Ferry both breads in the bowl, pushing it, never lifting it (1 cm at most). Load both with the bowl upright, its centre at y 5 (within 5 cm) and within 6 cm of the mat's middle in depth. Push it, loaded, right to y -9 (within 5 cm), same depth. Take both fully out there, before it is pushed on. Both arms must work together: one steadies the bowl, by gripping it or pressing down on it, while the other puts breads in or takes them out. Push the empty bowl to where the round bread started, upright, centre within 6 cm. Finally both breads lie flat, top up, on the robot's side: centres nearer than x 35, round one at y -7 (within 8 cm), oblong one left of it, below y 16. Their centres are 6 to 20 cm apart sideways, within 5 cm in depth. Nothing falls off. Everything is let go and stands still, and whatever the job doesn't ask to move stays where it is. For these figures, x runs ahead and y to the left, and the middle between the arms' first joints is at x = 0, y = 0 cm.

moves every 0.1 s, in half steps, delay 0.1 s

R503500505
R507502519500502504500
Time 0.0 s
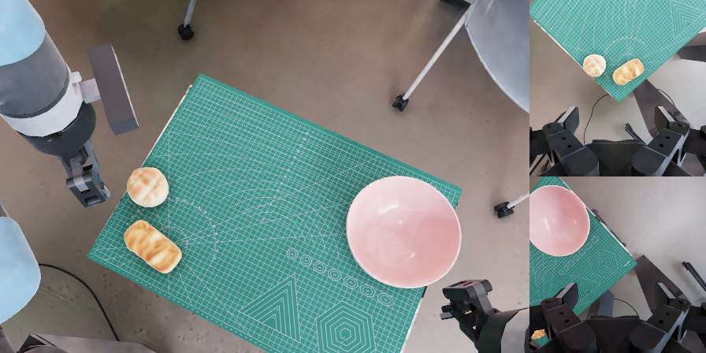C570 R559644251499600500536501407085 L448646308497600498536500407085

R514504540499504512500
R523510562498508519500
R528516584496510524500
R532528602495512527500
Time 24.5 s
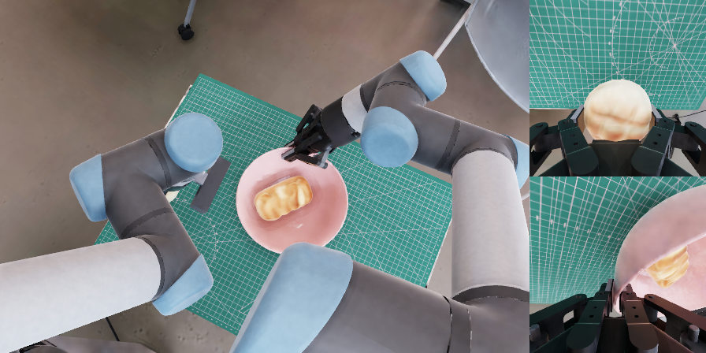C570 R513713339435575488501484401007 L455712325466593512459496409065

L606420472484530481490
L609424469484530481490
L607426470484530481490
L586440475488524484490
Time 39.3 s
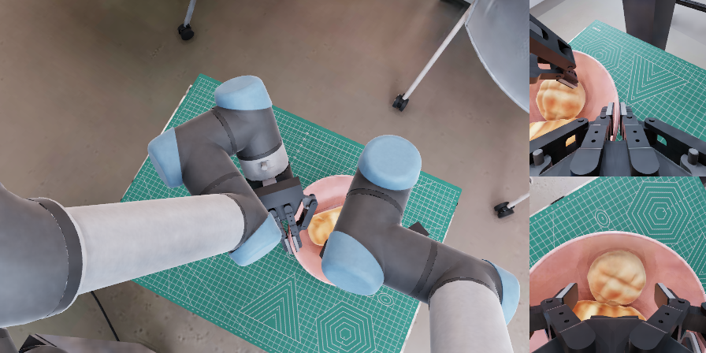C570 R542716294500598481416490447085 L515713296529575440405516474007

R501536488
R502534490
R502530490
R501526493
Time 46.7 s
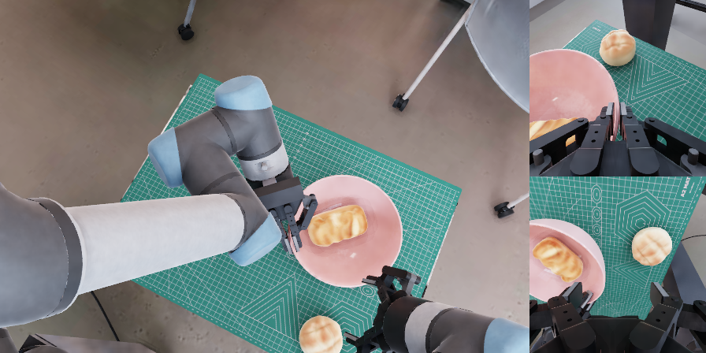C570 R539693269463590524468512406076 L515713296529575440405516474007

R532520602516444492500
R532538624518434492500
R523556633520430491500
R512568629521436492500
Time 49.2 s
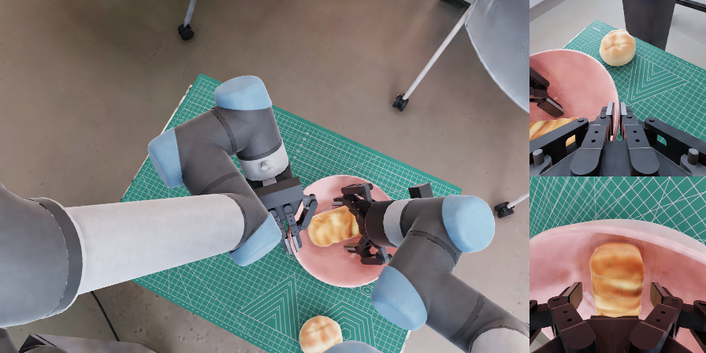C570 R538723308456587521528535411076 L515713296529575440405516474007

R487518501
R489514501
R496506500498500501460
R497502499498500501460
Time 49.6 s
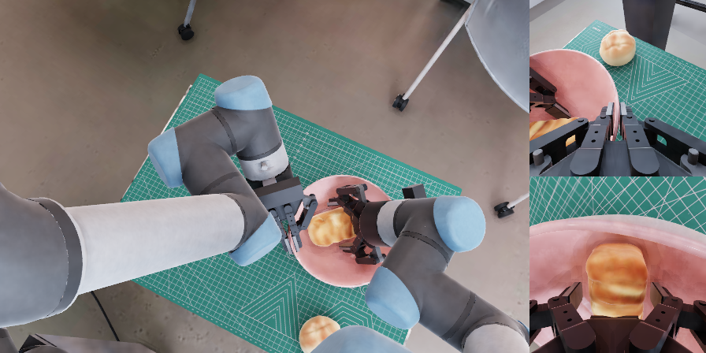C570 R536726309456587521528535411075 L515713296529575440405516474007

R499498498498500501460
R501496497500500500460
R510480493500500500460
R518464492500500500460
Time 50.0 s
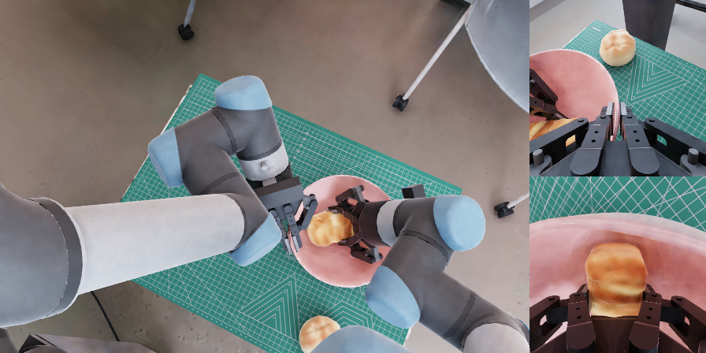C570 R536725308456587520528535410046 L515713296529575440405516474007

R536428483492500497460
R547406478487500495460
R541384465481500491490
R524384458478500491490
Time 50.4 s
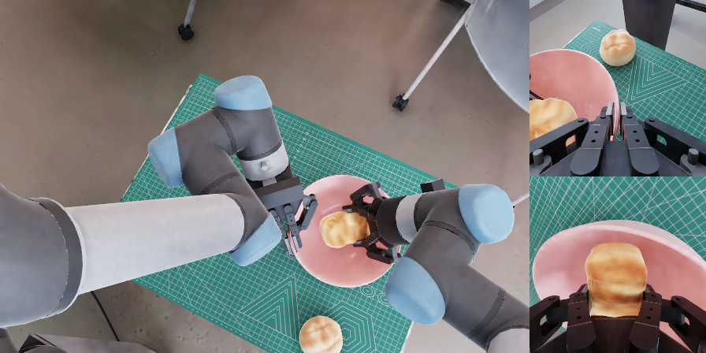C570 R542713305457589515528529409046 L515713296529575440405516474007

R483394446475500490490
R453406438475500490490
R427420433475500490490
R424424432477500489490
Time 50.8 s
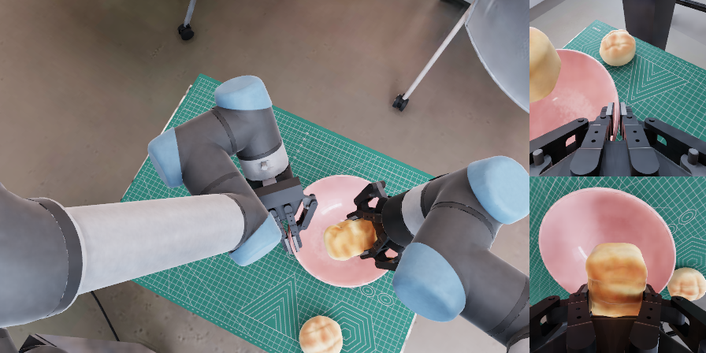C570 R538695295462593501530513405046 L515713296529575440405516474007

R438442447481500491490
R454456462486500493490
R478480482494500496490
R489490492
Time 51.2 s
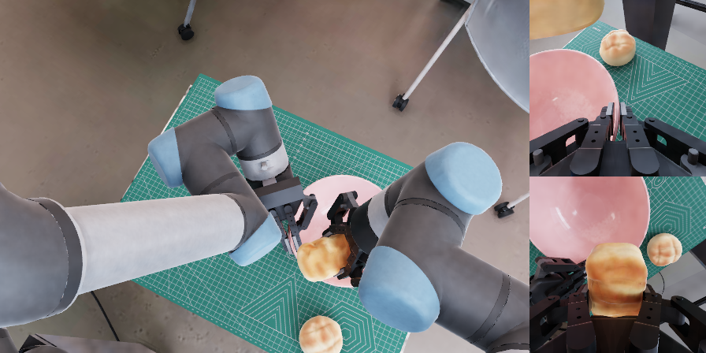C570 R528685286467594490530500405046 L515713296529575440405516474007

hold
hold
hold
R486514493
R450552477
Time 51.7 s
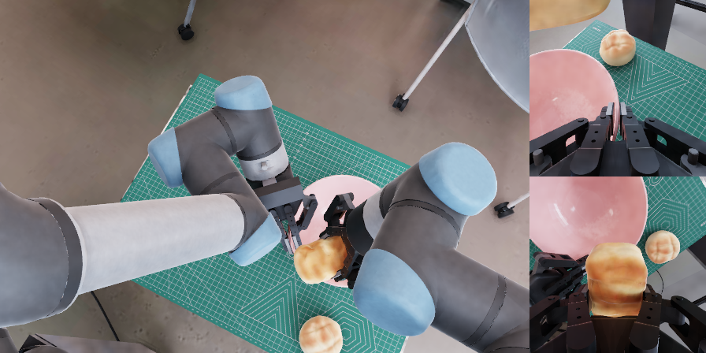C570 R527685285468594490530500405046 L515713296529575440405516474007

R405596452
R378618429
R383610420
R417576435
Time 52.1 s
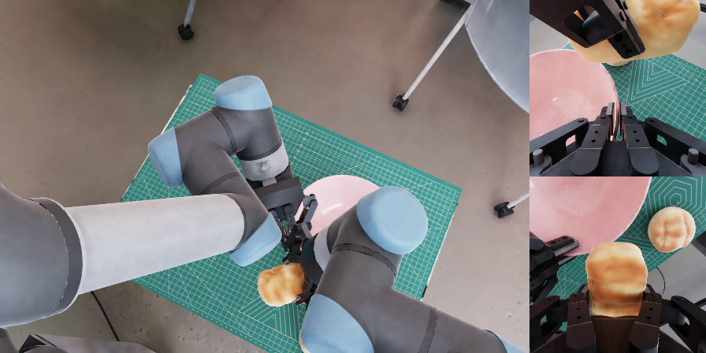C570 R511701276468594490530500405046 L515713296529575440405516474007

R458534467
R489508490
hold
hold
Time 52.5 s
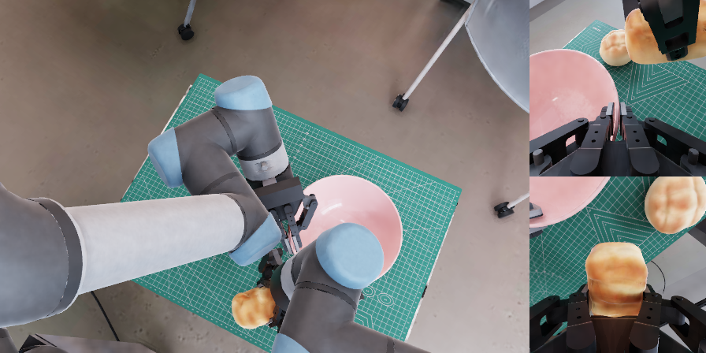C570 R503708270468594490530500405046 L515713296529575440405516474007

hold
R500510500
R500520500
R500530500
R499532498
R499532498
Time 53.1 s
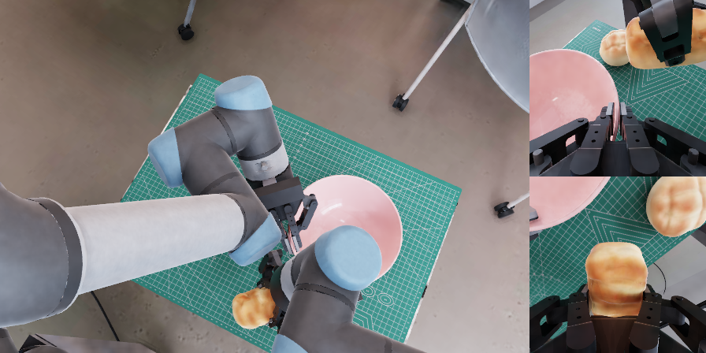C570 R503711270468594490530500405046 L515713296529575440405516474007

R499532498
R499534498
R499534498
R499534498
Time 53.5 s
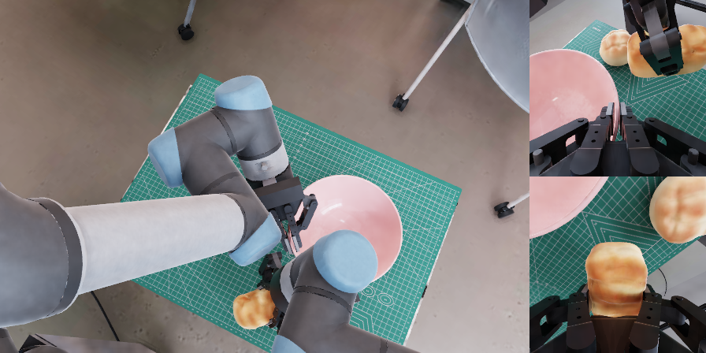C570 R503716270468594490530500405046 L515713296529575440405516474007

R499532498
R499534498
R499534498
R499534498
